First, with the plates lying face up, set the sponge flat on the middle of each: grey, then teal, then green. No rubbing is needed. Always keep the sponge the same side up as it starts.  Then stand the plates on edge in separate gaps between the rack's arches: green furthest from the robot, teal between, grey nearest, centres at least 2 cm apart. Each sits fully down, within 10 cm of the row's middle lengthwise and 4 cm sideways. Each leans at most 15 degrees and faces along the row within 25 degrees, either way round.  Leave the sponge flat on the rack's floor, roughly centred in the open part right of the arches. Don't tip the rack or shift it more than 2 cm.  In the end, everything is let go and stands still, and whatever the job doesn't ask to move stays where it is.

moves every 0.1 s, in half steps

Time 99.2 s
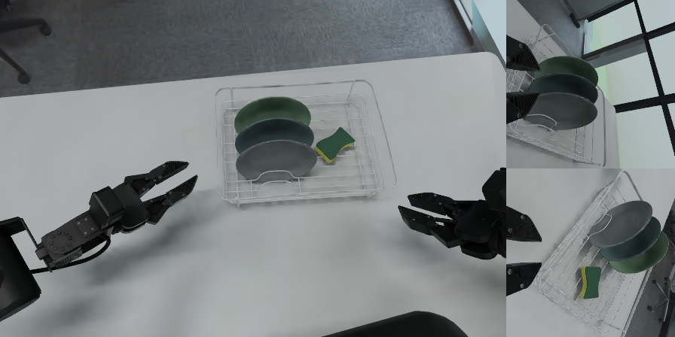C566 R574660302451571551572500569027e634541237 L469656317570530565559527424028e388583224

hold
hold
hold
hold
hold
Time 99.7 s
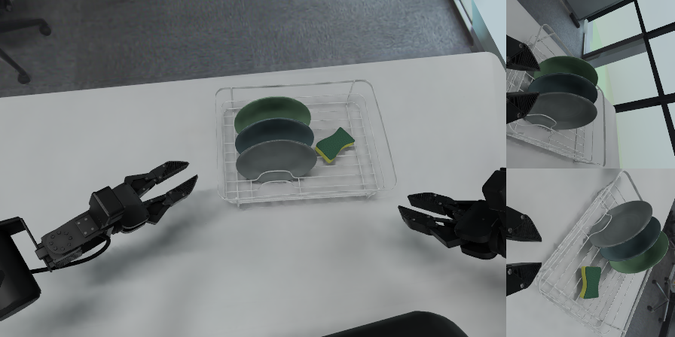C566 R574660302451571551572500569027e634541237 L469656317570530564558527424028e388583223

hold
hold
hold
hold
hold
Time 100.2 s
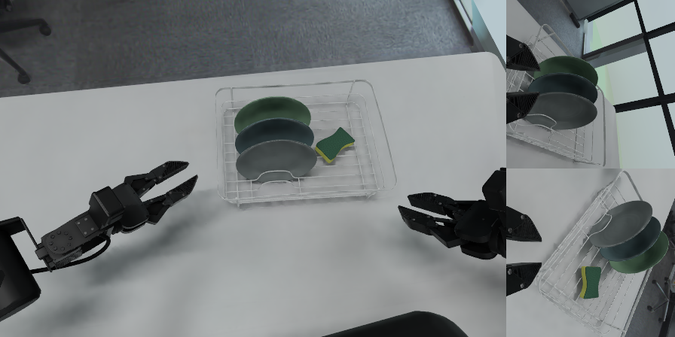C566 R574660302451571551572500569027e634541237 L469656317570530564558527424028e388583223

hold
hold
hold
hold
hold
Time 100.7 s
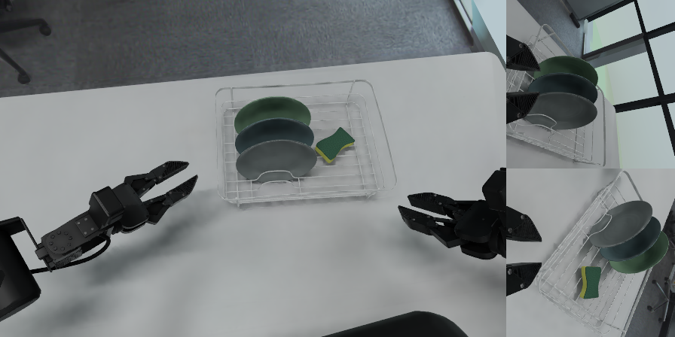C566 R574660302451571551572500569027e634541237 L469656317570530564558527424028e388583223

done
